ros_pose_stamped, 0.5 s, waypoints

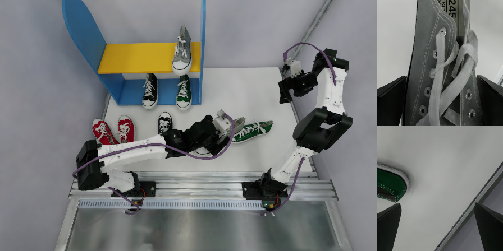R 398 -433 187, 39 23 -89, 50 -86 -1, 85. L 184 -75 194, 48 -69 -54, -83 -56 -4, 80. Camera -110 24 859, 47 3 -88, 0 -100 -3
right_pose: {position: {x: 0.3977, y: -0.4326, z: 0.1870}, orientation: {x: -0.939, y: -0.253, z: -0.225, w: 0.064}}
right_gripper: {position: 0.0851}
left_pose: {position: {x: 0.1845, y: -0.0746, z: 0.1936}, orientation: {x: 0.771, y: -0.420, z: 0.429, w: 0.211}}
left_gripper: {position: 0.0795}

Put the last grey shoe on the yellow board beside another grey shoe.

right_pose: {position: {x: 0.3977, y: -0.4326, z: 0.1872}, orientation: {x: -0.939, y: -0.254, z: -0.224, w: 0.065}}
right_gripper: {position: 0.0861}
left_pose: {position: {x: 0.2586, y: 0.1183, z: 0.3021}, orientation: {x: 0.841, y: -0.155, z: 0.513, w: 0.075}}
left_gripper: {position: 0.0384}
